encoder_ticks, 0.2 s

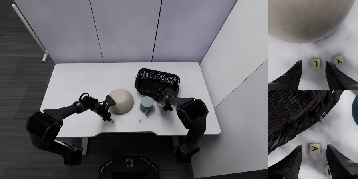R joints 29 104 -48 -34 39 100, 308 -242 33, 26 -31 -91, -74 -67 1, 39. L joints -31 90 -41 -6 33 26, 234 140 37, 14 -15 -98, -74 -67 0, 39. Camera -142 -29 946, 53 -1 -85, -1 -100 0
2382,3229,1508,1664,2488,3184,39,1701,3074,1585,1978,2424,2339,39

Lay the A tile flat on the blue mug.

2382,3240,1517,1650,2469,3204,38,1701,3074,1585,1978,2424,2339,39
